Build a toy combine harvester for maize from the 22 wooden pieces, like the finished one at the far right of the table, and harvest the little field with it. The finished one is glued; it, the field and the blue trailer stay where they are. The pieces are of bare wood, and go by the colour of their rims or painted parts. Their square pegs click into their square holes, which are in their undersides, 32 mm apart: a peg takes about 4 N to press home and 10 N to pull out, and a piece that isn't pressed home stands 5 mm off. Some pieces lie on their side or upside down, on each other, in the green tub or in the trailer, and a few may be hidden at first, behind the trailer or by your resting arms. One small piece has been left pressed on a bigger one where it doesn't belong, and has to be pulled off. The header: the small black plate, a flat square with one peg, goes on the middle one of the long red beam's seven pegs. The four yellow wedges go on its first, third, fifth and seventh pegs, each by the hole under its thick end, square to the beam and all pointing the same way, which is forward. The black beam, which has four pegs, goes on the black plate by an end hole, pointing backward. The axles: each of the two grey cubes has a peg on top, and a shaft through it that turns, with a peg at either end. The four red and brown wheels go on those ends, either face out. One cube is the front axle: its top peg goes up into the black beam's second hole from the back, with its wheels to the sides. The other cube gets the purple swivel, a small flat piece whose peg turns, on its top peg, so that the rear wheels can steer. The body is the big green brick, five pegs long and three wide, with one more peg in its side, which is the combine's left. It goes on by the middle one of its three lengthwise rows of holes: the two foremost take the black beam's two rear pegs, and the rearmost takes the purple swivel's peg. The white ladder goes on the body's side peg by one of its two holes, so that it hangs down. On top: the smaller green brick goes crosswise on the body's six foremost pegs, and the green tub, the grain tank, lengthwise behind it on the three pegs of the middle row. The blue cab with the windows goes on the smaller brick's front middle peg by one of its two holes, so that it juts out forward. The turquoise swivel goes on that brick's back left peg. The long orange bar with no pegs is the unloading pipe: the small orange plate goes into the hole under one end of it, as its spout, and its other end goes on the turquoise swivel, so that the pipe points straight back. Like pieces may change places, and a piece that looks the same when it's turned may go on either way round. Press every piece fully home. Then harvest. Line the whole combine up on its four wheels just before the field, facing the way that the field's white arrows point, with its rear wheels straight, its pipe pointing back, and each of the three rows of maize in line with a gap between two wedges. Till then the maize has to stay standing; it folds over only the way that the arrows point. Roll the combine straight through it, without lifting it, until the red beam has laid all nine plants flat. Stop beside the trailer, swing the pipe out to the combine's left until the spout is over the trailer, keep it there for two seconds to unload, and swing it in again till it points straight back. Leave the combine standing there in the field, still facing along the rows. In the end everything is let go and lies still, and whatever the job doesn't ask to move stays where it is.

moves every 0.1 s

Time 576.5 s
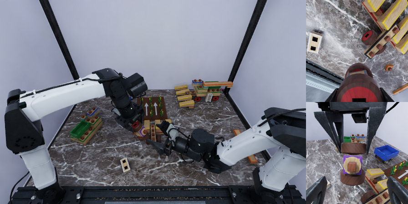C540 R494614340412498548548486587075 L479616347523597505563481576051

L495489505505497499490
L495489504504498499490
L496492503503498500490
L498496502
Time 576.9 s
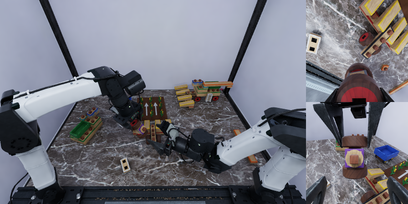C540 R494614340412498548548486587075 L478613348524597509560478577051

hold
hold
hold
hold
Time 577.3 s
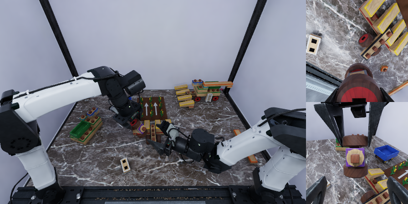C540 R494614340412498548548486587075 L477613348524597510560477577051

R489502504500500499500
R478503508500500498500
R469504512
R468510514499500496500 L500503500
